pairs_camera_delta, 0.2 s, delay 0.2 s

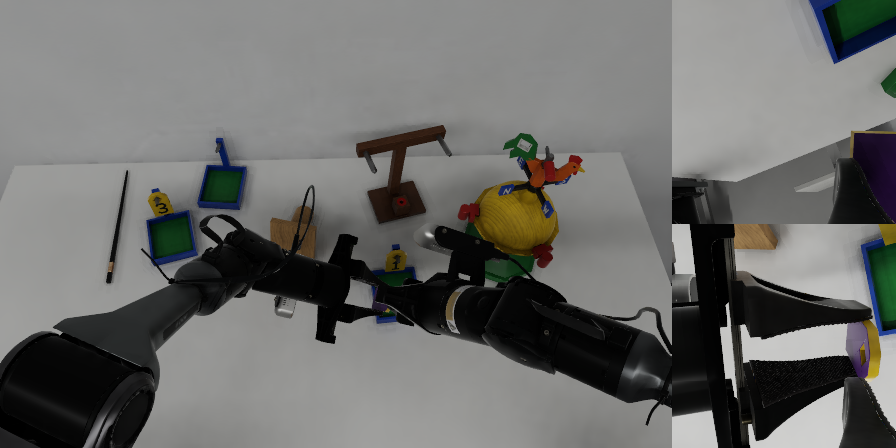R 89 101 654, -37 7 93, 90 27 34, 23. L 56 105 717, 78 28 56, 22 -96 17, 31. Camera 782, 0 -52 -86

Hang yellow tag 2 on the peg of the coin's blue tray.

R: position x=-7 y=+2 z=+25 rotation rx=-0.1 ry=+0.3 rz=+0.4 grip=-1 | L: grip=-3
